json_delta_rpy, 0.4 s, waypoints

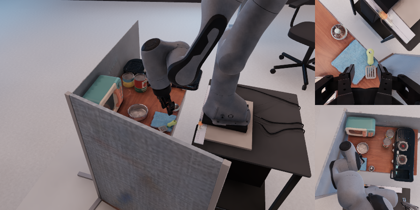R 215 148 115, -17 -13 -98, -72 69 4, 44. Camera 30 898 836, 22 -71 -67, -96 -30 1

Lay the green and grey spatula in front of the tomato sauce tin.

{"arm": {"position": {"x": -17.4, "y": 2.8, "z": -75.9}, "rotation": {"roll": 0.1, "pitch": 0.4, "yaw": 1.6}}}
